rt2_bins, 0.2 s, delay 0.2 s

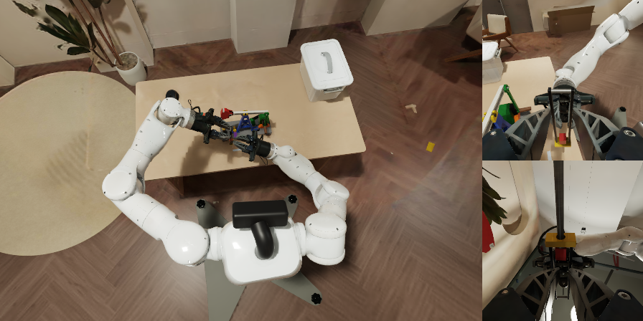R 435 54 231, 16 87 46, -99 17 2, 18. L 441 81 295, -14 -85 -50, -99 16 0, 24. Camera -32 48 1280, 33 -1 -94, -5 -100 0

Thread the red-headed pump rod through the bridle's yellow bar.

0 126 116 122 128 128 128 204 128 128 128 128 128 128 255
